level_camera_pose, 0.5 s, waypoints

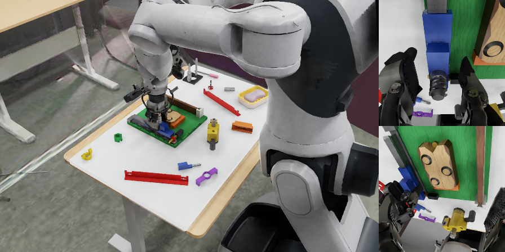R -88 737 1167, -19 94 -27, 72 32 61, 110. L -111 817 1000, -2 100 1, 59 0 81, 47. Camera 883, 0 64 77, 100 0 0
R478684542481594473572532561110 L472704500498600501559500581047

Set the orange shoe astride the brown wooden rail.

R505691531479596481559528575063 L473694499499600500558500581048
